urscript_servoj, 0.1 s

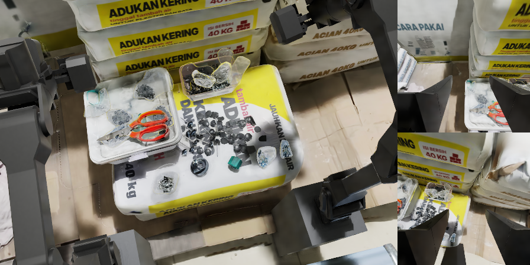R joints 2 87 104 -76 -1 -9, 347 -251 380, 51 4 -86, 18 -98 7, 57. L joints 0 70 74 -43 0 0, 357 267 376, 79 0 -62, 0 -100 0, 58. Camera -86 79 1025, 35 -9 -93, -25 -97 0
servoj([0.0429, 1.5216, 1.8084, -1.3213, -0.0156, -0.1524]) # right
rq_move(86) # right
servoj([-0.0055, 1.2192, 1.2994, -0.7463, -0.0027, -0.0056]) # left
rq_move(82) # left

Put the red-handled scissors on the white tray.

servoj([-0.0187, 1.5415, 1.8862, -1.3600, -0.0168, -0.1358]) # right
rq_move(81) # right
rq_move(81) # left
